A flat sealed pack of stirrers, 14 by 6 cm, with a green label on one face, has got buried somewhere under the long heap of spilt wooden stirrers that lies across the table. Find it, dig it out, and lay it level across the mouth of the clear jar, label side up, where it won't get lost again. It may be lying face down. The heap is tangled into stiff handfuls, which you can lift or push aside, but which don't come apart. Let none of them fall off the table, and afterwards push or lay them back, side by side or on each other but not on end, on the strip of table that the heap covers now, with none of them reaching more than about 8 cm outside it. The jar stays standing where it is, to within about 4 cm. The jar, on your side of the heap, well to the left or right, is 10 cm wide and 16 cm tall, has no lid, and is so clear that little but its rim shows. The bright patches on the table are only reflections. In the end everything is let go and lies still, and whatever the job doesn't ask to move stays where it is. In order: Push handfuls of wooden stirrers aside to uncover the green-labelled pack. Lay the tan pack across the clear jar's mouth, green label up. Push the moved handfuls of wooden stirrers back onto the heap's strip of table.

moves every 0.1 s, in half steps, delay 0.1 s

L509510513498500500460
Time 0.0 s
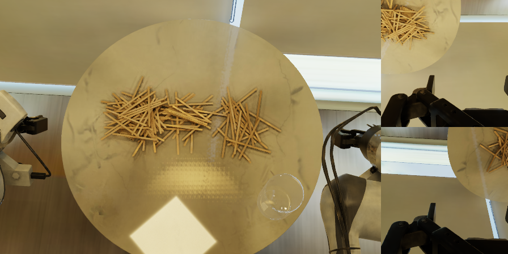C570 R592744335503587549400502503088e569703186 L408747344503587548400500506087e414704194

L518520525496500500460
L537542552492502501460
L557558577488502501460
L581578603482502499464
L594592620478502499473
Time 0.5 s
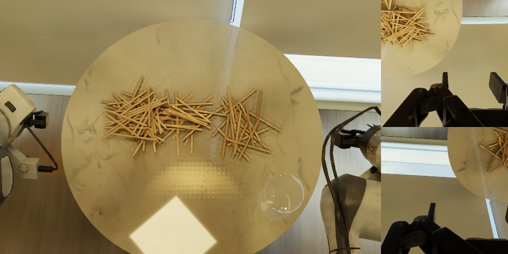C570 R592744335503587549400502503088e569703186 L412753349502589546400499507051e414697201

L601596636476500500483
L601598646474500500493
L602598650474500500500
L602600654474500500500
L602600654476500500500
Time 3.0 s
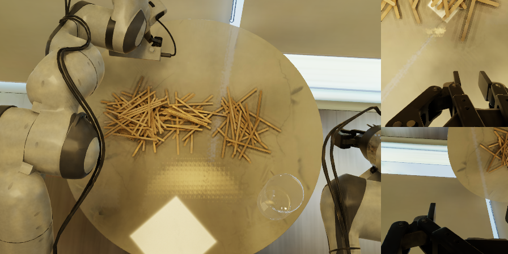C570 R592744335503587549400502503088e569703186 L465820422501600500401501513029e433706317

hold
hold
hold
hold
hold
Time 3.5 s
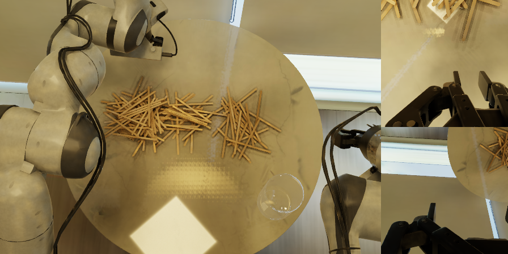C570 R592744335503587549400502503088e569703186 L465821422500600500401500513029e434707318

hold
L498524500
L498550500
L498576500
L500594502
L500584502
L500568500
L497542490
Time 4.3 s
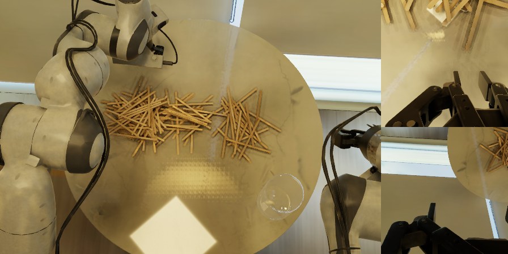C570 R592744335503587549400502503088e569703186 L465833421500600497401500513029e434711321

L497524480
L493510454
L489504429
L486496399
L482488377
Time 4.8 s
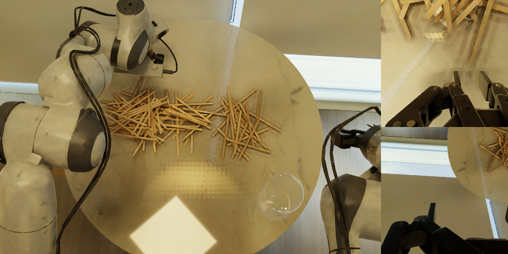C570 R592744335503587549400502503088e569703186 L465840417500600498401500513029e435711321

L479480363
L477478355
L475476351
L474478349
L474478349
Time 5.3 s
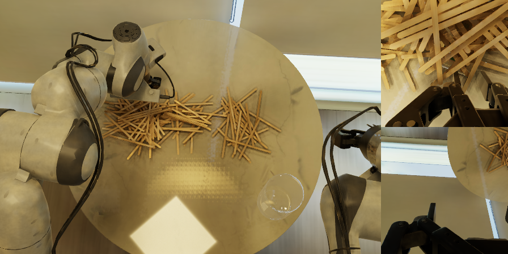C570 R592744335503587549400502503088e569703186 L463841397500600498401500513029e433701313

L474478349
L475478351
L477478353
L477478353506498500500
L477478355506498500500
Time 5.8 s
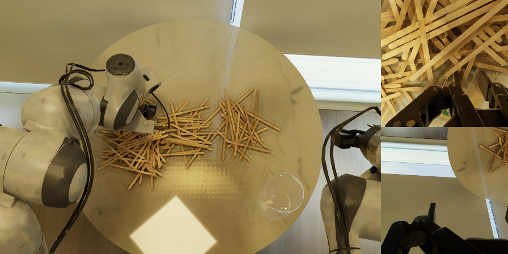C570 R592744335503587549400502503088e569703186 L460840375499600497401500513029e432691302

L477478355506498498500
L477478357506498498500
L478476379508498497500
L482474401508498497500
L488458439508498497500
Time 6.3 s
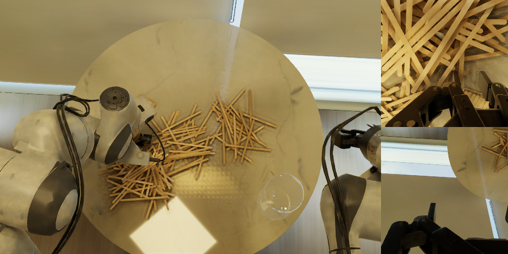C570 R592744335503587549400502503088e569703186 L457840353499600497401499514029e430684291

L494444466506498498500
L499410492506498496500
L500382502
L504378538
L509382572
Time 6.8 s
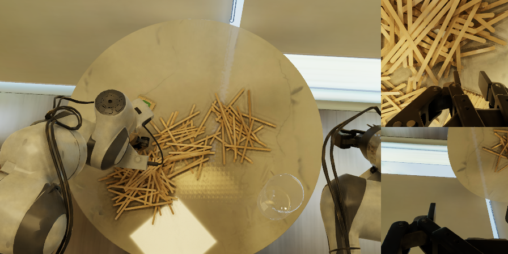C570 R592744335503587549400502503088e569703186 L456833351499600498401499512029e428680282

L510408598
L509438614
L504466598
L501486580
L499502548
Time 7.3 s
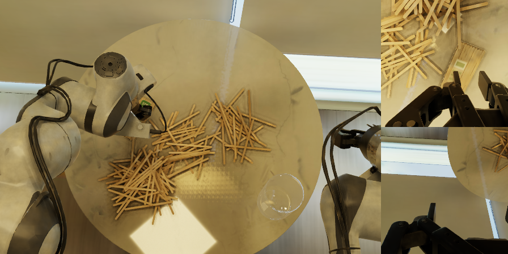C570 R592744335503587549400502503088e569703186 L459814369500600501401499512029e426679278

L496508526
L495508510
L492504503
L490502501
L490500499
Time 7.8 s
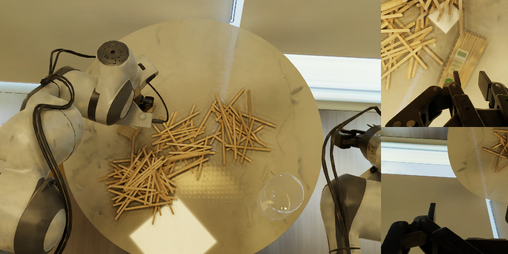C570 R592744335503587549400502503088e569703186 L460815373500600500401500512029e427681283

L492500499
L494498498
hold
L502498496
L502498496
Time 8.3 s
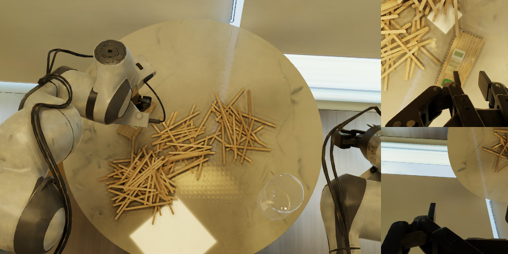C570 R592744335503587549400502503088e569703186 L458815374500600500401500513029e427681283

L502498496
L502498496
hold
hold
hold
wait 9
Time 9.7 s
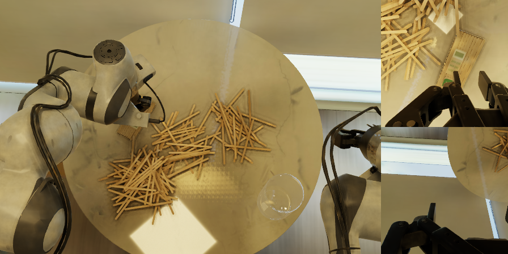C570 R592744335503587549400502503088e569703186 L459814373500600499401500513029e427680283

hold
hold
hold
R484508505498502500500 L505502484498498500531
R470518508496502502500 L510504463496496500531
R437536518490506503500 L515508427490494501529
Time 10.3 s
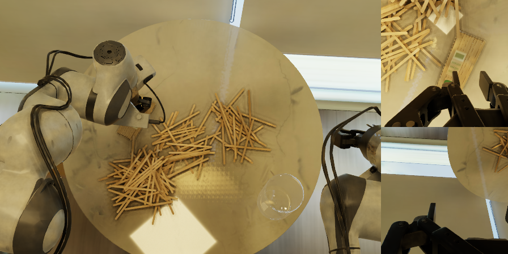C570 R592745335503587549400502503088e569703186 L459815372500600499401500513036e427680282

R408552528486508505500 L521510396486490501520
R372570540480512507500 L525512364482488501511
R353582551479514509500 L528512344480486503500
R341590558475516510500 L529512332480484503500
R338594562475518510500 L529510328478484503500
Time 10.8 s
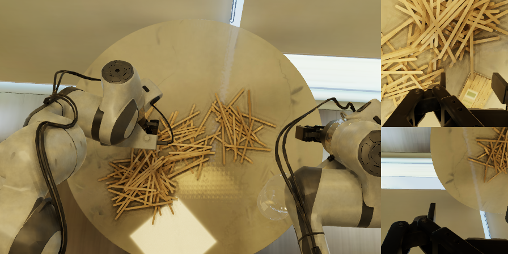C570 R576754338504591541400501507088e569697191 L463818355501599489400502510061e427678276

R334590565473518510500 L527510328480482503500
R330588569473518512500 L525508328480482503500
R328588569471518512500 L525508330480482503500
R326590571471518514500 L527508332480484501500
R324592571471518514500 L526510340480484501500
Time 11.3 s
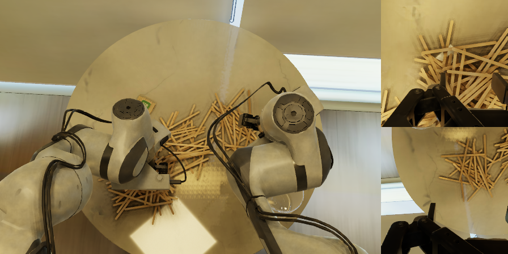C570 R548771346504596526402500518088e566683214 L470821321501596473400502501061e426676264

R322594571471518514500 L526512348482484503500
R324594571471518514500 L521534384488488503500
R328594575471518512500 L515556415492490503500
R333594579471518512500 L509576457498494502500
R333596579471520510500 L507594488
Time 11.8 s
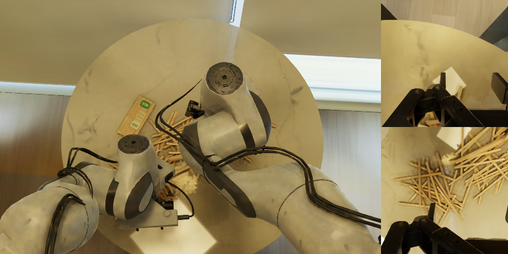C570 R513789355499600508404497528088e563677252 L474827292504592460400501493061e426676258

R333598577471520510500 L508588503
R330598573468520508500 L511578509
R326598569468518508500 L515554511
R326598569468518508500 L521534513
R334602569468518506500 L523520517
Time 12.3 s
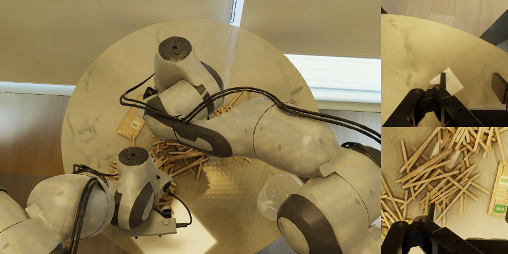C570 R483806365492599491408496538088e559689288 L472838290503592460400499491061e433678269

R344608570470520504500 L523512517
R382628560478514501500 L521510517
R417644549486510499500 L519510515
R454638535492506497500 L517508511
R478620527498504496500 L512508507
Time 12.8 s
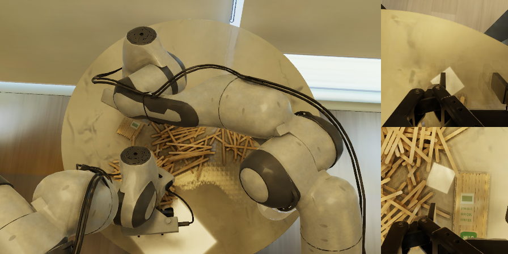C570 R460828372487596477411499546088e547713310 L474840291503592461400500492061e435678271

R490586525 L506506504
R493560522
R495530520
R497512518
R497502516 L498496500
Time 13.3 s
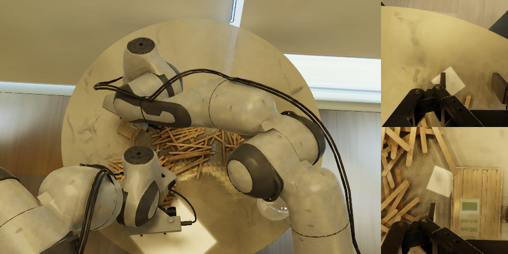C570 R458844373487596475412500547088e543725316 L475841292503592461400500492061e436679273

R499498514 L498496500
R501498512 L498496500
R501500512 L498496500
R501500510 L498496500
R500500506 L498496500
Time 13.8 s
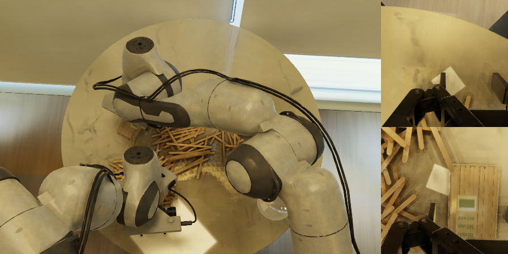C570 R458844374487596476412500547088e543725316 L475841292503592461400500492061e436679273

L498496500
L498496500
L498496500
L498496500
L498498498
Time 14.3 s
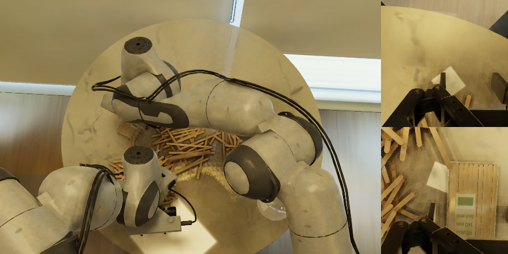C570 R458844375488597477412500547088e542725315 L475841292503592461400500492061e436679273

L496498498
L496500496
L496500496
R500500500498500500460 L496500496
R500500500498500500460 L498500496
R500500498498500500460 L498500498
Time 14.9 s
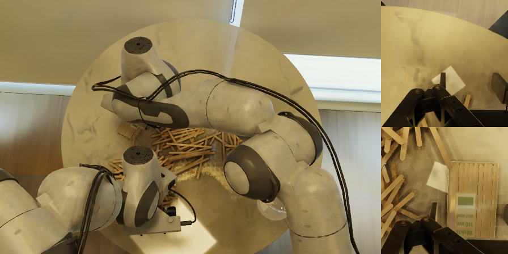C570 R458844375488597477412500547079e542725315 L475841292503592461400500492061e436679273

R500500498498500500460
R502500498498500500460
R502502498498500500460
R502502498498500500460
R502502498498500500460
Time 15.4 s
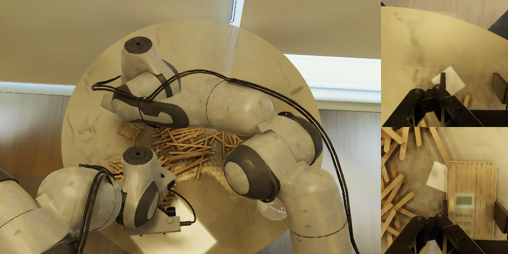C570 R458844375488597477412500547060e542725315 L475841292503592461400500492061e436679273

hold
hold
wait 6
R499492510
R495482522
R494470534
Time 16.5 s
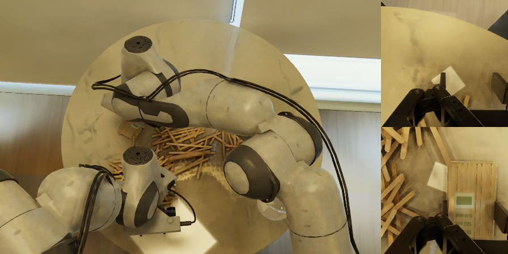C570 R458844376489597477412501547060e542726315 L475841292503592461400500492061e436679273

R491456545
R490420539
R490390527
R515370511
R540358499
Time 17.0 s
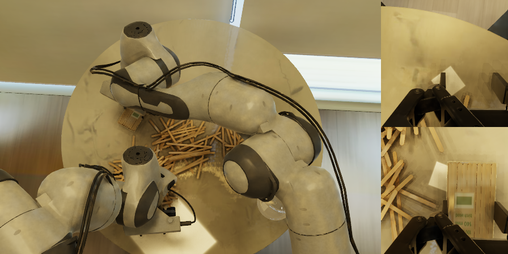C570 R459836382489596476413502548060e543726315 L475841292503592461400500492061e436679273

R593370486
R639388475
R674408461 L499502514
R691418452 L498504526
R693422448 L497506546
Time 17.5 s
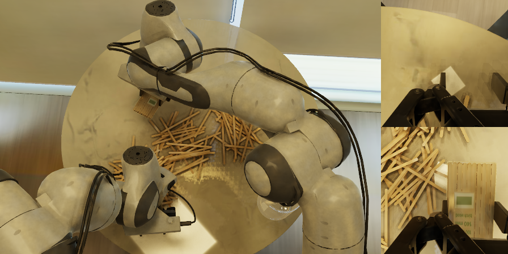C570 R476817384488596475412501548060e552711310 L475841292503592461400500492061e436679273

R689424446 L496510562
R683424440508498501490 L495514578
R680424436508498501490 L493518587
R673426419508500499490 L492522593
R668426405510500499490 L492522595
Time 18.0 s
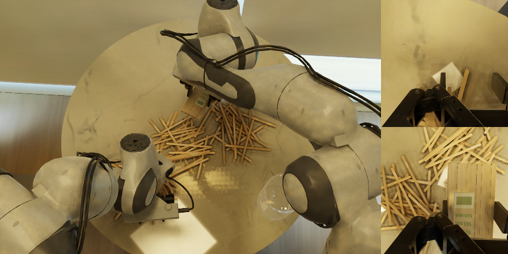C570 R510806378487595473412502547060e566693297 L474840302504593463400501491061e435680276

R652430376510500499490 L492522595
R639432355510500497490 L492522595
R624434334510500497490 L492520595
R615438322510500497490 L492520597
R603444325510500497490 L490522597
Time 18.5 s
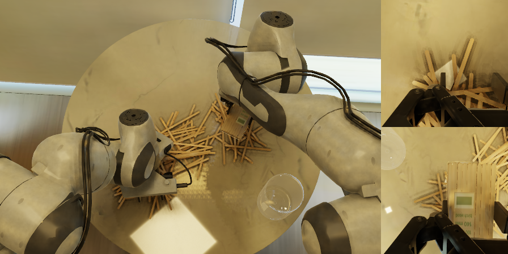C570 R535796359487595473412501547060e569680272 L473840317505593462400502491061e435682284

R594450332510500497490 L488524599
R582458340512500499490 L486526599
R575466349512500499490 L486526599
R569470351512500499490 L486528599
R565474354512500499490 L486528599496502504500
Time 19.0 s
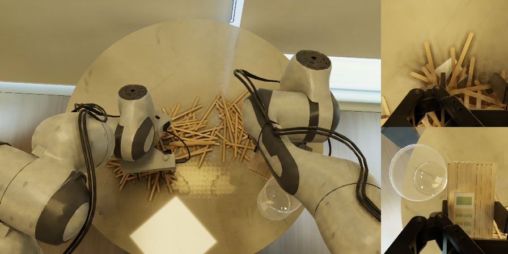C570 R551789331488595472412503547060e565676241 L472839333505592462400502491061e436686291

R552492372512500501490 L484528601496502504500
R543508389514500501490 L482530601496502504500
R527538424514500503490 L482530597496502504500
R513558453512500503490 L482530591496502504500
R505566480512500503490 L484518563496502506500
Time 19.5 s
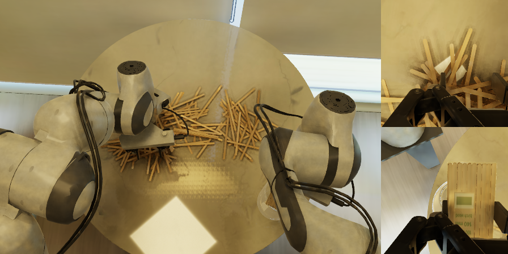C570 R559789312489595472412503547060e562681219 L471838347506592462400502491061e436689298

R500566496510500501490 L486504539498502506500
R498552504510500501490 L487470513498502506500
R495540508508498501490 L488438499
R495532510508498501490 L457404493
R493528510508498501490 L429380492
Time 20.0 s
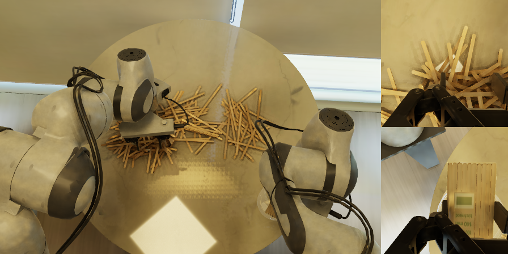C570 R561800308488596473412502548060e562681219 L471833352506592460400503492061e435690298

R493520510508498501490 L385374495502498506500
R495514508508498501490 L353378493502498506500
R495508510508498501490 L349396494
R495504510510498499490 L359414491
R495504510510498499490 L395442491
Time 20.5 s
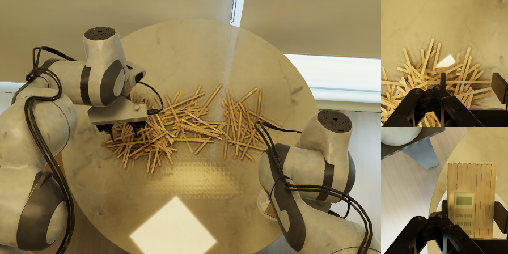C570 R561803308488595473412502548060e563680221 L454809353506592461400502491061e427681284

R495502510510498499490 L423464493500502506500
R496502506508498499490 L452488495500502506500
L468504498500502506500
L476514500501502508500
L478516501499502508500
